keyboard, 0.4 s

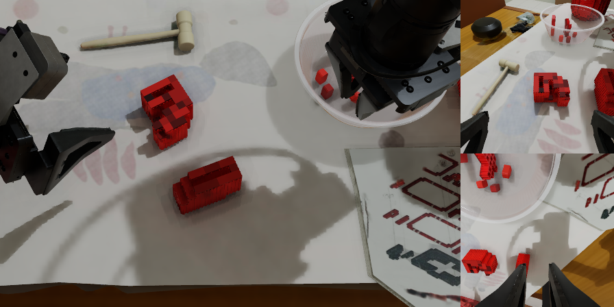R 139 560 321, -12 99 -3, 55 4 -84, 19. L -119 608 341, 78 41 48, 52 1 -85, 89. Camera 699, 4 90 43, 100 -4 0

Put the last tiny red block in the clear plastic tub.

-
